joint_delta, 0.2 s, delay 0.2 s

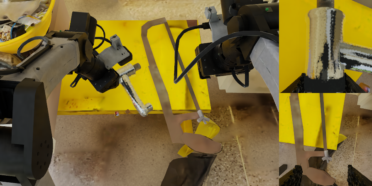R joints 5 85 84 -67 0 -3, 332 -159 213, 36 4 -93, 13 -99 1, 56. L joints -7 106 75 -42 17 44, 391 93 72, 23 -33 -91, -81 -59 1, 42. Camera -9 8 709, 49 0 -87, -1 -100 -1

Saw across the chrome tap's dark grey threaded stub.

R548576487577510527499 L537524585416597662458
